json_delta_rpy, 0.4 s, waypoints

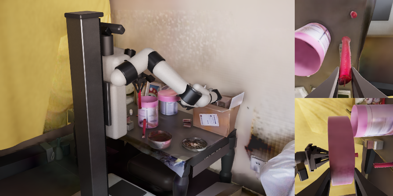R 408 -124 258, 8 99 -13, -1 -13 -99, 32. L 323 100 279, 1 0 -100, -100 0 -1, 17. Camera -1063 -1122 905, 72 60 -34, 64 -77 0

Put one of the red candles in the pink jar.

{"right": {"position": {"x": 0.1, "y": -0.2, "z": -0.3}, "rotation": {"roll": -0.1, "pitch": 0.0, "yaw": 0.0}, "grip": 0.00}, "left": {"position": {"x": 50.2, "y": 11.0, "z": 29.1}, "rotation": {"roll": 0.5, "pitch": -0.4, "yaw": 0.4}, "grip": 0.00}}
